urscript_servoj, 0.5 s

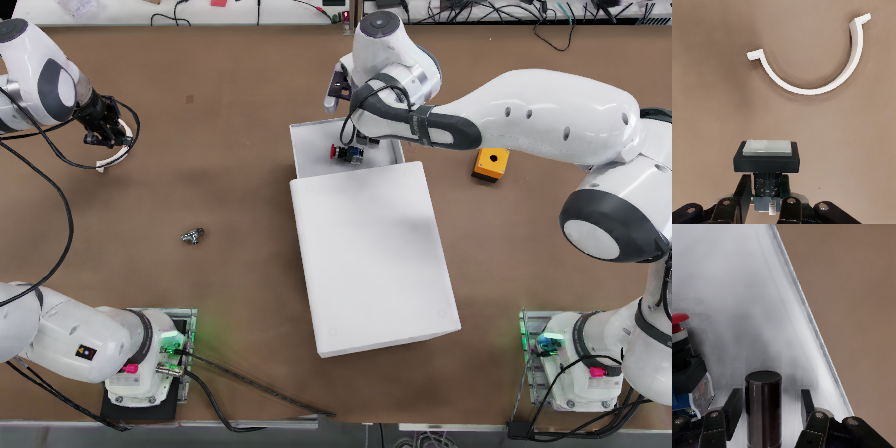R joints 50 34 -6 -87 3 122 -32, 498 -22 168, 0 0 -100, 97 -25 0, 50. L joints -21 1 31 -136 -4 137 -69, 487 607 174, -1 0 -100, 99 -15 -1, 23. Camera -43 38 1056, 32 2 -95, 0 -100 -2
servoj([0.8689, 0.5923, -0.1038, -1.5141, 0.0539, 2.1299, -0.5523]) # right
rq_move(103) # right
servoj([-0.3590, 0.0091, 0.5387, -2.3818, -0.0613, 2.3976, -1.2048]) # left
rq_move(186) # left

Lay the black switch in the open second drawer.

servoj([0.8865, 0.4878, -0.1011, -1.4772, 0.0376, 1.9856, -0.5179]) # right
rq_move(65) # right
rq_move(255) # left
